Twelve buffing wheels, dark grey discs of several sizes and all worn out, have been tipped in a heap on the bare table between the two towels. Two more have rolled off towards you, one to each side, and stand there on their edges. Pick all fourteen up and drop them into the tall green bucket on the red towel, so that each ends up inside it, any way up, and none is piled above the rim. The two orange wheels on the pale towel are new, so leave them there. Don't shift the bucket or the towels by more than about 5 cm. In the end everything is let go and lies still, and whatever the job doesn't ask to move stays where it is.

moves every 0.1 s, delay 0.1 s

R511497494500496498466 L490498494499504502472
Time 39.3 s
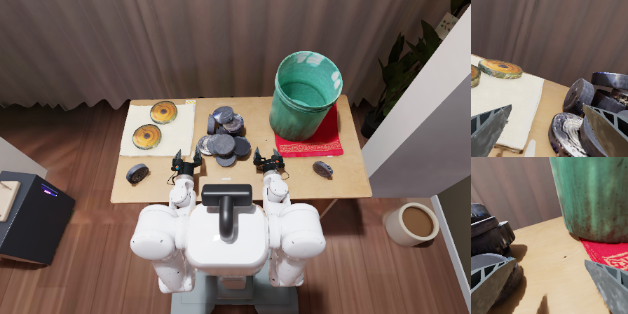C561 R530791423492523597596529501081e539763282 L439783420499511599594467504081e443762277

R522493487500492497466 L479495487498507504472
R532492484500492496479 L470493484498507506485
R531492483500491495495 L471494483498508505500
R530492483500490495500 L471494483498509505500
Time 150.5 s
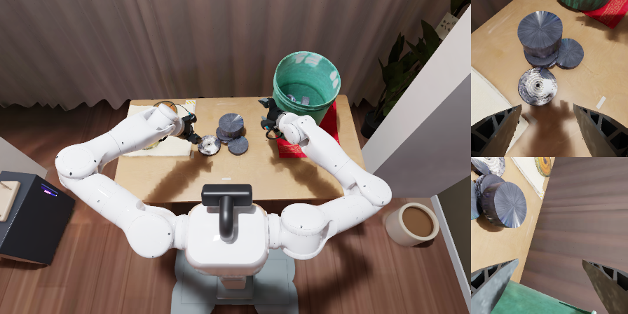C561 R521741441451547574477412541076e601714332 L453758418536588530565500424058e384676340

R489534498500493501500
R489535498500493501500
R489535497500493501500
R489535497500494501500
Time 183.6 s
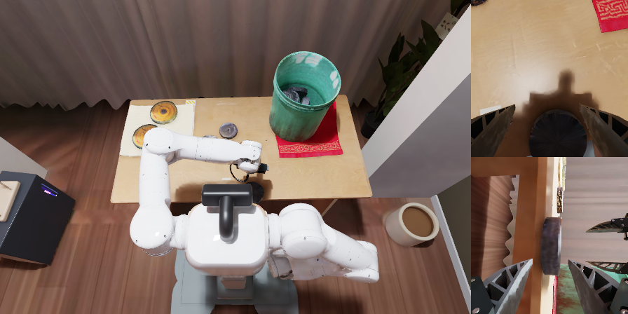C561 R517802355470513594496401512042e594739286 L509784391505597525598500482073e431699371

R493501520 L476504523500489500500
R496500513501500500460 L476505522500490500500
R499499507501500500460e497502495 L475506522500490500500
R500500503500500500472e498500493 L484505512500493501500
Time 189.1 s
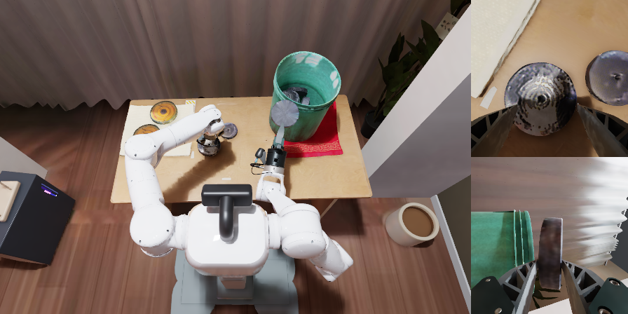C561 R541719409522466591494406466025e576755290 L463790433488596523588500547068e417704367

R509469521496506504490 L493501507499497500500
R508468522496505504490e472514532 L494500508500497500500e502507500
R508468522496504503490e462515531 L493500508500496500500e502507499
R511472523495506504490 L494502506499496499500
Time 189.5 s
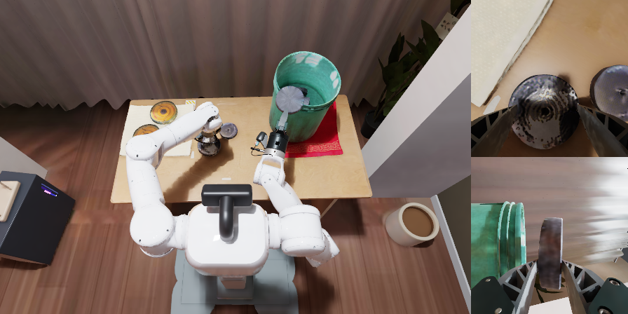C561 R544709418530475592495403476025e568760302 L460790437486596523586500551068e417705367

R511472524495506504490 L493501507500497499500
R509473525494505503490 L493501508500497500500
R510473525494505503490e472494546 L492501508500496500500
R511474527495505503490e474490545 L493501507500496500500
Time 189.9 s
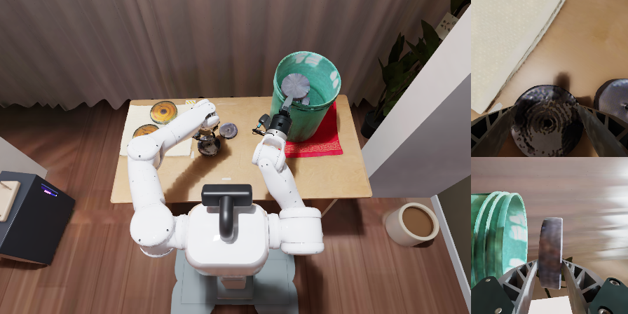C561 R548701428538488592497401488025e557761319 L456791440485597522583500555068e418706367

R511477527495505503490 L494501507500497500500
R507484516498503501490 L498500504
R506486514499503500490 L498500504500498500500
R507489518497504500490 L497500505
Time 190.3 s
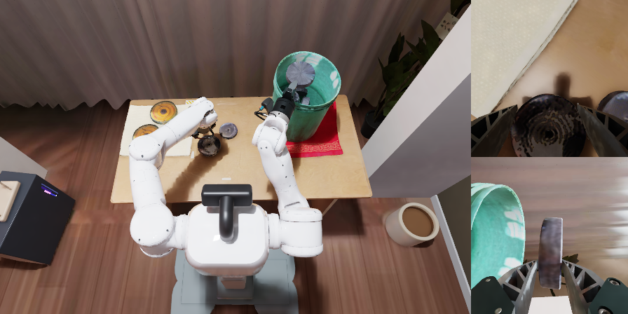C561 R552695437544495590499400495025e550756333 L454791442484596521581500559068e420707367

R507487518498503501490 L496500504500498499500
R504490510 L499500502
R504493508500501500490 L498500502
R504495509499502500490 L498500503
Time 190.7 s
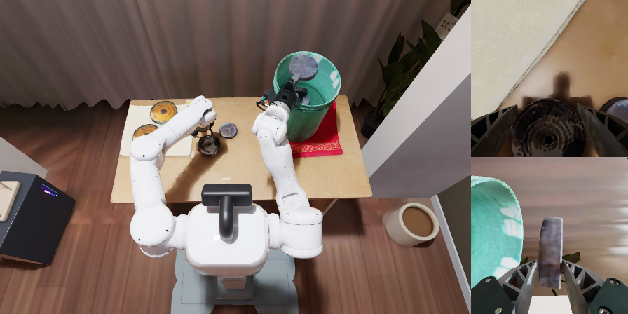C561 R554692443547498588499400498025e549753340 L452791444484597521580500560068e420707367

R504494509 L499500502e502506500
R503494507 L500500502e502506500
R503495507500501500490 L501502501
R503495507e493496507 L499501501
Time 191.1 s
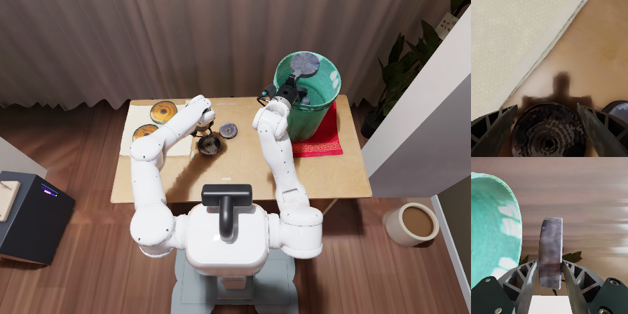C561 R556692446549500587500400500025e548751343 L451791445485597521580500560068e420708367

R502495506500502500490e493496506 L500500501500499500500
R502495505 L500499502
R501496503501500501526 L500499501
R500497501501500501526
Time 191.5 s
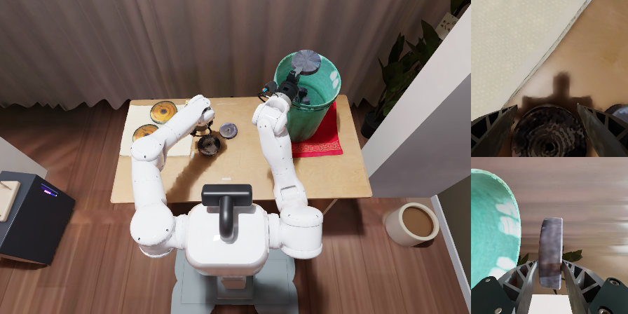C561 R557691448551501586500400501027e546749345 L451791445484597521579500561068e421708367

R500497500501500500521
R500498500
hold
hold
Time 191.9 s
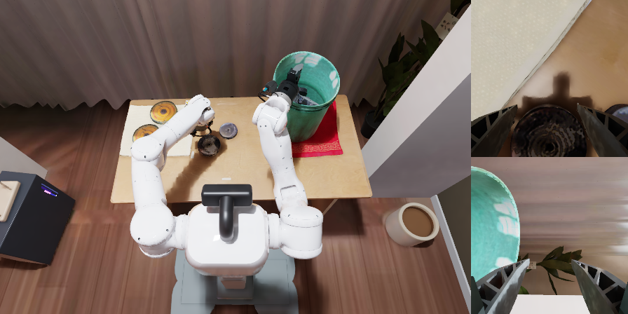C561 R557690448551500586500400500050e546749345 L451791445484597521579500561068e421708367

hold
hold
hold
hold
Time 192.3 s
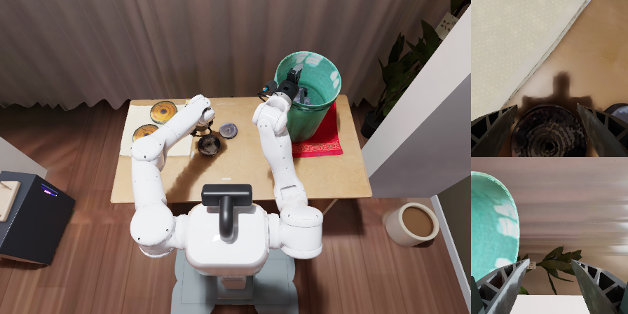C561 R557690448550500586500400500050e547750344 L451791445484597521579500561068e421709367

hold
R502504488501497500496 L500510502
R505508477502494500500 L499521503
R508513471504492499500 L497528501
R507516471506491499500 L497528501
R506520471506491499500 L498523501
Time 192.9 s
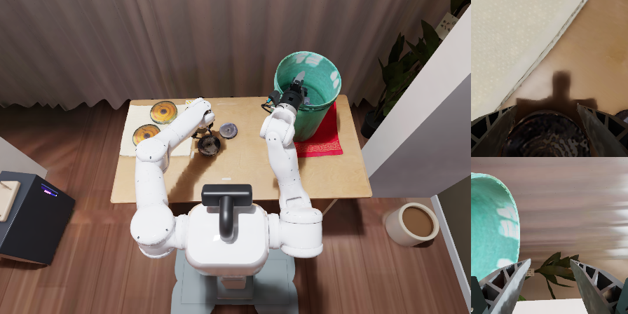C561 R558692440541495591500400494047e552755333 L450798447485597521579499561068e424712367

R505523472507490498500 L498519500
R503525473508490498500 L498510500
R503528473507490499500 L499504499
R501528474507489499500 L503501497
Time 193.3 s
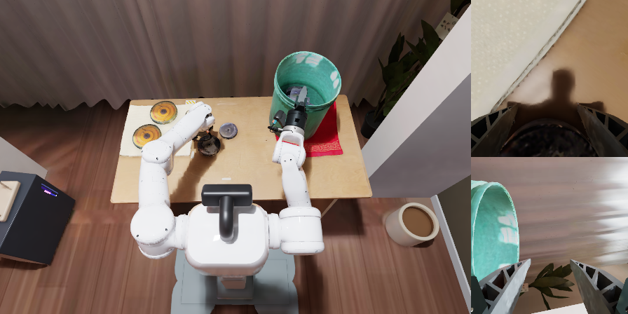C561 R558699429526481595501402480047e560762310 L450804447485597521579499562068e427715367

R501528475507489499500 L505501493
R500530476507489499500 L508501491
R499530476507490499500 L510500491
R499532478507490499500 L516501490
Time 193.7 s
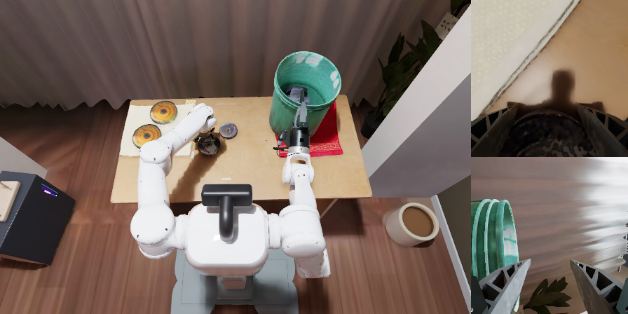C561 R557707418509466594505406466047e562761287 L452804445484597521579500562068e426715367

R498532479507490499500 L521501488
R498532479506491499500 L527502484
R496531479505490499500 L531502482e505508498
R496531480505491499500 L532502481e507509499
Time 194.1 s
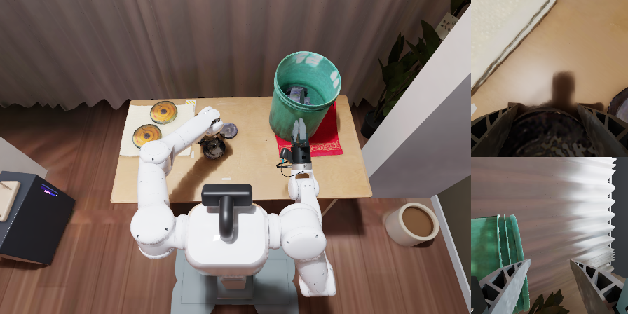C561 R554717409494454589510411455047e563756273 L460804440483596521578500562068e426715367

R496530481505492499500 L532502481
R494530481504492499500 L532502481
R493530481503492498500 L532502481
R492529481502493497500 L532502481
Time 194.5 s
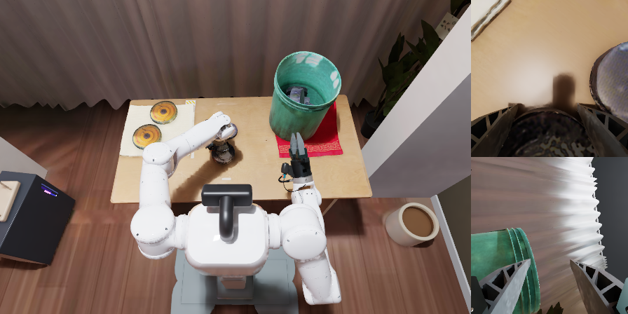C561 R552727400483446583515416448047e565753268 L472804433484596521578500562068e429717367

R492529481502494497500 L531502481
R491529481501495498500 L531502481499503500500
R491529482499495497500 L530502481499505500500
R491528481498496497500e508491492 L530501481500507500500
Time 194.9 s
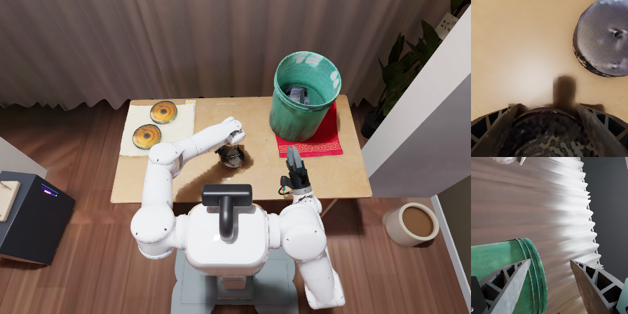C561 R549737392474444579516417446047e567751265 L483804426485597521580500560068e433718367

R491528481498497496500 L529501481500508500500
R489528481496497495500 L529501481500511500500e511494503
R491528482495498496500 L528501482500514500500e510493503
R490528481495499496500 L524500485500516501500
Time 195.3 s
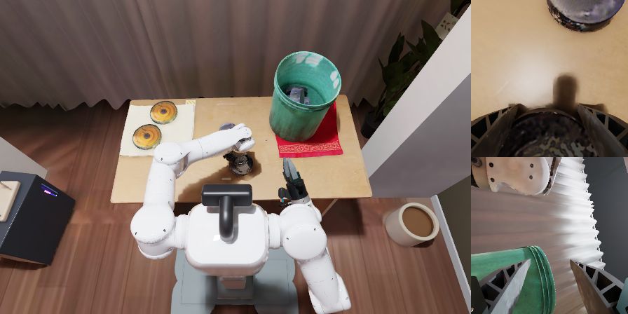C561 R544749383467449579514414450047e569747261 L496804417488597523588500547068e437717368

R490528481494499495500 L521500486500516500500
R490527480492500495500 L518500487500517500500
R490527480491501495500 L516501487500517500500
R489527481490501496500 L515501487500516500500
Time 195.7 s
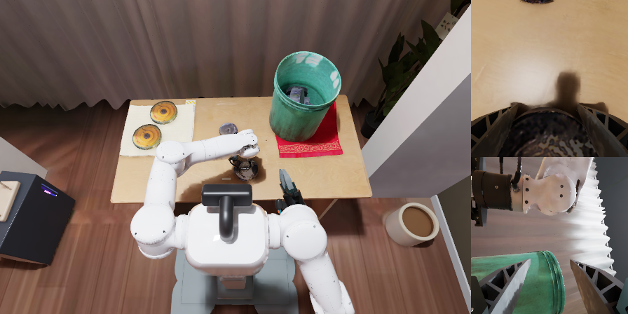C561 R541758377464457583508410457047e568743256 L503804413493597525596500528068e438716368

R488527481490502496500 L514501487500516500500
R488526480490502496500 L513500486500516500500
R488526480489502496500 L512500485500516500500
R488526481488502497500 L511500483500516500500
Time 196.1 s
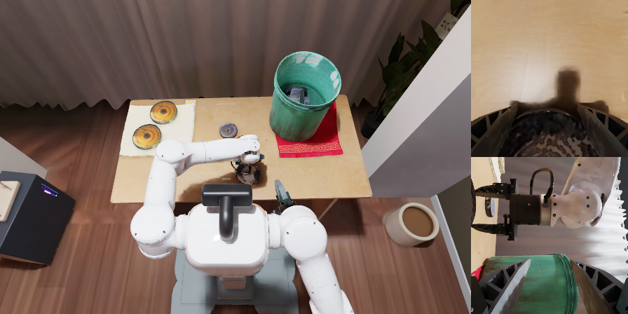C561 R536768369464472589501405470047e566738250 L508803408499597526600500505068e438715368

R488526480487503497500 L510501480500516500500
R488525480488503497500 L509501474500515500500
R487525480488502498500 L508501469500514501500
R487525481488502499500 L506501466499511501500
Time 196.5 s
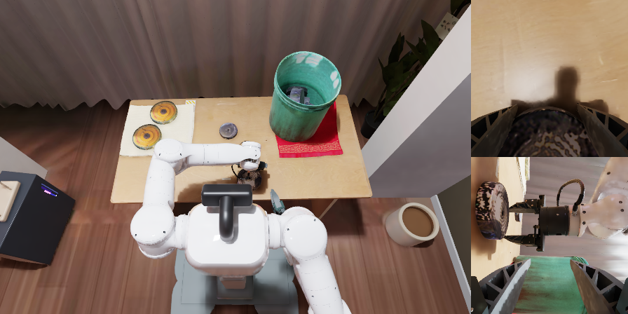C561 R531778362466489593496401487047e563733244 L512803399505596526599500483068e437714369

R487525481488502500500 L504501466499507500500
R486525481489502500500 L502501471500504500500
R486524481490501500500 L501501474
R486523482491500500500e498495496 L501497487499501500506
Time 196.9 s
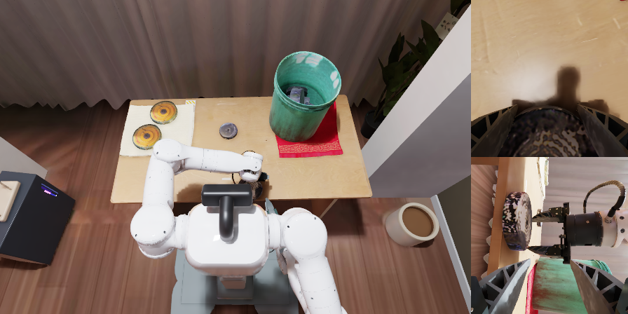C561 R525789354468505595495400504047e560729240 L514803386507596526597500474068e436714369

R488521485493500500500 L501493499499501500506
R489517488494499500500 L501490506
R492513493496499500500 L501488505
R493509496 L500488504
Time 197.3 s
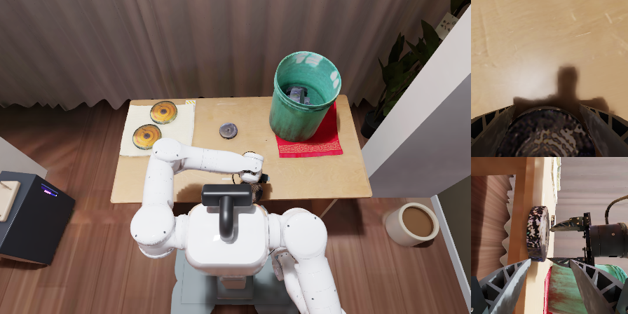C561 R521795349468512594496401511047e559728239 L514800386507597524596500473073e435713369

R494508498 L501489503
R495506499 L501491502
R495505499 L501492501e502487503
R495505499499500500500 L500492502e502486503
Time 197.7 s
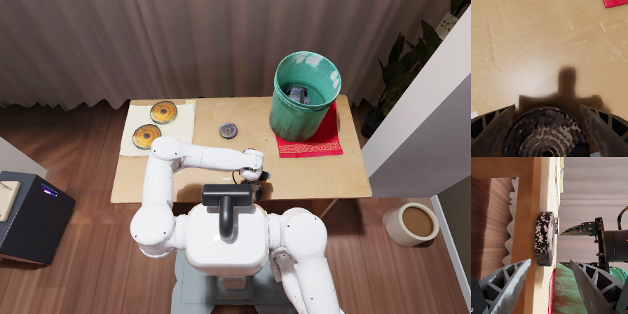C561 R519798348467513594496401512047e558729240 L515796386507597524596500474073e435710369

R496505499 L500492503
R496506499 L500493501
R497504500 L500495501
L500498501
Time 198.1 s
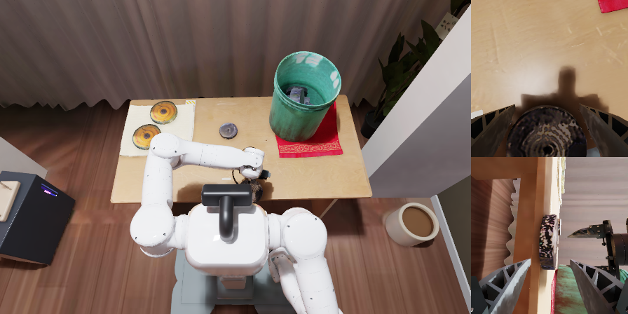C561 R518800348467514593496401513047e557730240 L515793387507597525596500473073e435707370

hold
hold
R496503509 L500486501
R494506517500501499500 L500472502
R492505522501502500500 L496467506502501499500
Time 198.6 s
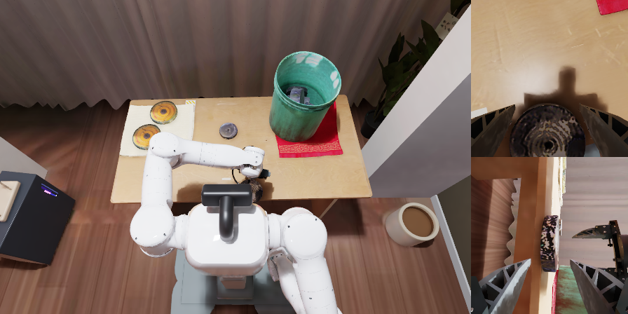C561 R517801350468514594495401513047e556732241 L514790387506597524596500474073e434705370

R492504523502502500500 L490470508502503499500
R493503522 L483475510502505499500e478475498
R494502520 L479478513503506498500e473475496
R495501512500500500460 L474482514503507499500
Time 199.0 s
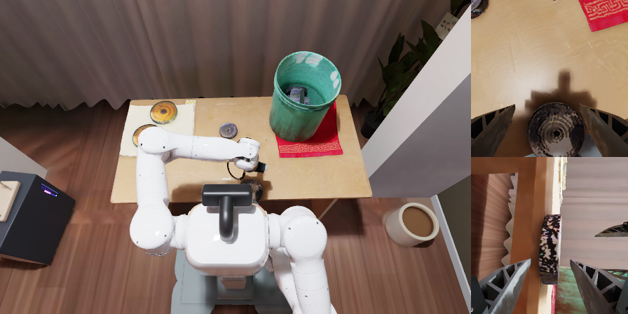C561 R514803360470513594495401512047e553738245 L509777390510596526594499467073e426696370

R497501506500500500460 L474484514503507499500
R499501502499500500467 L474486514503507499500
R499501501499500500476 L473487514503507498500
R499501500500500500476 L474489513502506498500
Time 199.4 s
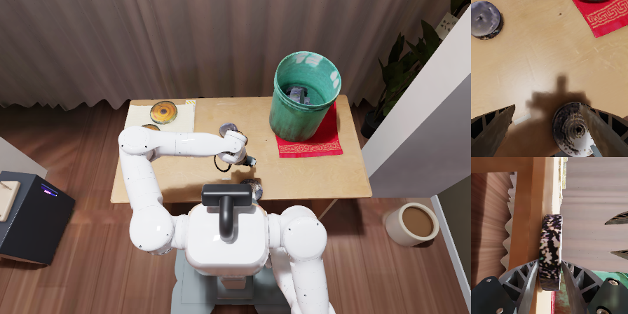C561 R513802362470513594495401512024e553740246 L500772395515595528590499457073e415692367

R500501499500500501476 L477491511502505499500
L482493509502504500500
L490497504
L492498504501502499500
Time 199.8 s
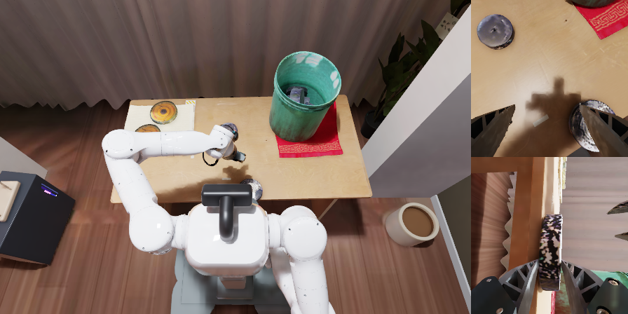C561 R513802362470512595495401512024e552740246 L492768399518594529587499451073e406690362

L492498504501503499500
L490498505500502500500
L493498503
L493497504501501500500
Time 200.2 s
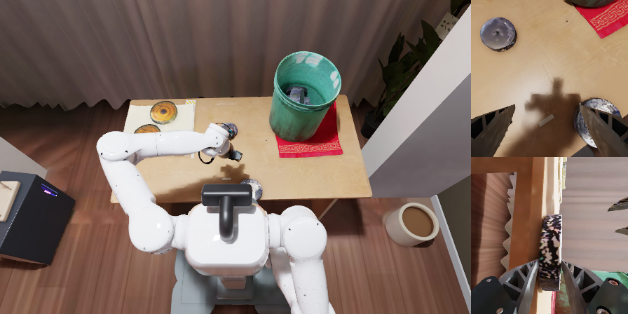C561 R513802362470512594496401512024e552740246 L489767400520594529585498448073e402689360

L493498504501502500500e492505495
L493498503501502499500e492505495
L495499502
L497500501
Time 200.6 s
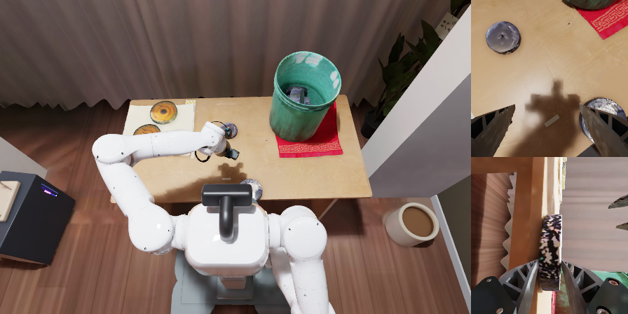C561 R513802362470512594496401512024e552740246 L486766402521593530584498446073e399690359

hold
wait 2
R501489504 L497500502500502500500
R502478507 L493499503
R504469512502499500490 L490498505501501500500
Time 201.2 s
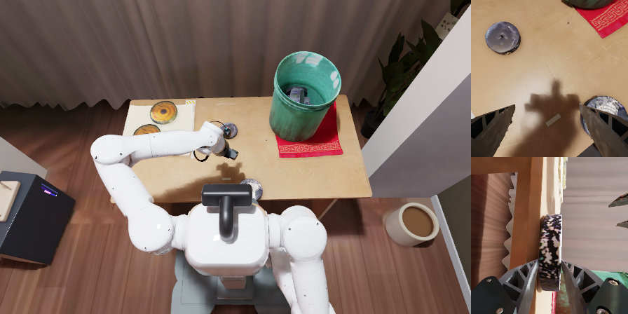C561 R514799363470514594496401513024e553739245 L484766402522593529583498444073e398690357

R506467514502497500490 L491497506501502500500
R507466516503496501490 L492497505501503499500
R507466517505496501490 L491497506
R506467518505495501490 L490498505501501499500
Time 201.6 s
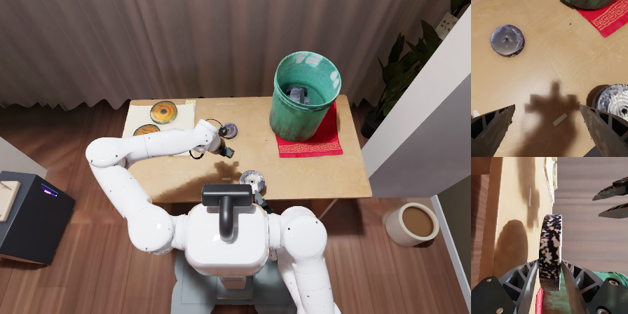C561 R516789368466511593497401511024e557737245 L481765404523592530581498441073e395690355

R506467518505494501490 L491498505501502500500
R507466519506494502490 L491498504500502500500e495492495
R507467519507494502490 L491498505501502499500e495490494
R507467518507494501490 L488497507502502500500
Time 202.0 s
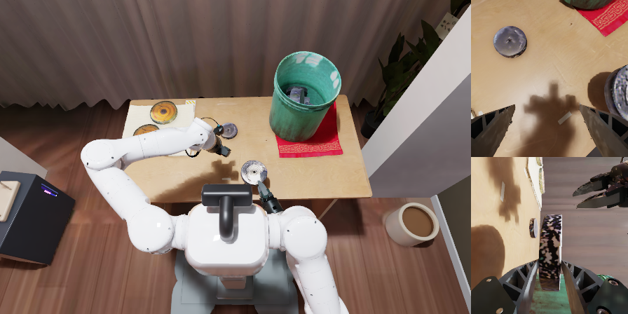C561 R519776375458504591500400504024e564738248 L478764406526592530579498438073e392689353

R507467518506494502490 L489498505
R507467518506494502490e521504515 L490498505501502500500
R507467518506494501490e521504517 L490498506501502499500
R506467517506493501490 L490498506500502499500e496491495
